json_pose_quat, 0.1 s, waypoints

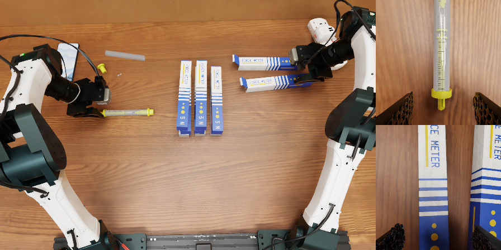R 490 -315 75, 9 49 -87, 99 8 14, 58. L 397 296 60, 0 -42 -91, -100 0 0, 50. Camera 68 26 801, 34 0 -94, -3 -100 -1
{"right": {"position": [0.490, -0.315, 0.075], "rotation": [0.134, -0.644, -0.721, -0.218], "gripper": 0.058}, "left": {"position": [0.397, 0.296, 0.060], "rotation": [0.154, 0.689, -0.692, 0.151], "gripper": 0.050}}

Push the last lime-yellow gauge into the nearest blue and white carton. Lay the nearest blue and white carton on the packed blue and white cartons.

{"right": {"position": [0.490, -0.315, 0.071], "rotation": [0.133, -0.645, -0.720, -0.216], "gripper": 0.059}, "left": {"position": [0.399, 0.296, 0.056], "rotation": [0.146, 0.687, -0.695, 0.156]}}
